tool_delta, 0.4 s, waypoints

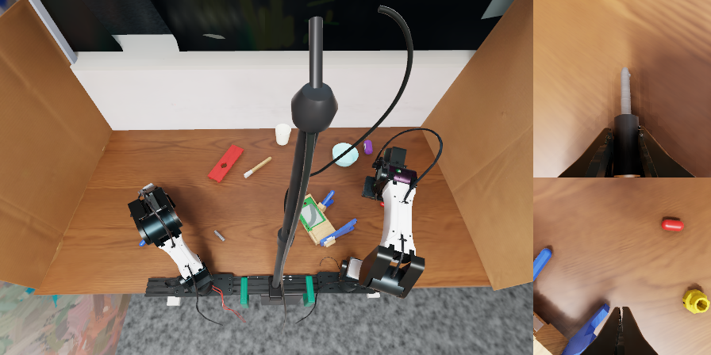R 382 785 447, 16 93 34, 96 -6 -28, 0. L -454 978 509, -48 66 58, 76 -2 65, 13. Camera 995, 1 84 55, 100 -1 0

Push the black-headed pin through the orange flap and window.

R506440523489493438500 L539605481472488481487
